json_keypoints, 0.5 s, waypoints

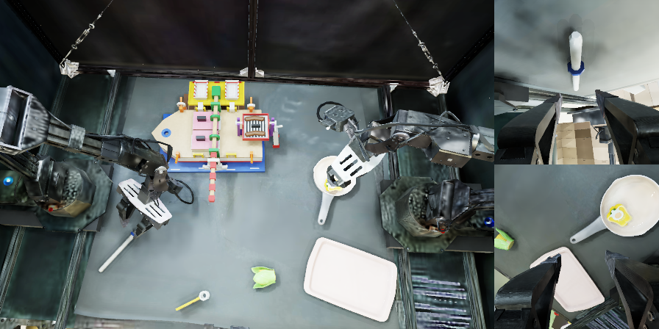R 38 -215 202, -6 24 -97, 64 -74 -22, 47. L -88 286 53, -56 39 -74, -60 -80 4, 36. Camera -208 -18 899, 35 2 -94, 6 -100 0
{"right": {"points": [44.8, -243.9, 317.9, 16.7, -190.7, 208.9, 59.0, -239.9, 194.3]}, "left": {"points": [-21.5, 239.6, 141.8, -104.8, 263.7, 54.4, -71.3, 308.0, 52.3]}}

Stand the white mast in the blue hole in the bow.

{"right": {"points": [25.0, -263.8, 333.5, -9.4, -225.2, 220.1, 50.9, -254.2, 211.9]}, "left": {"points": [-21.4, 239.8, 142.2, -104.6, 264.1, 54.7, -71.6, 307.7, 52.6]}}
